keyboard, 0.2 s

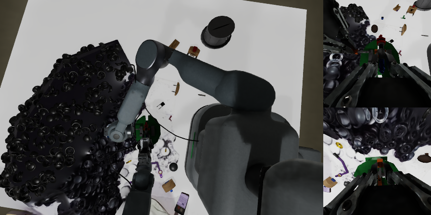R -190 989 -24, 0 100 0, -4 0 100, 15. L -93 961 -43, -3 70 71, 100 0 5, 18. Camera 1187, 0 99 12, 100 0 0

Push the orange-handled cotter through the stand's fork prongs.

R> a1 f4 x15 L> d1 f2 x18
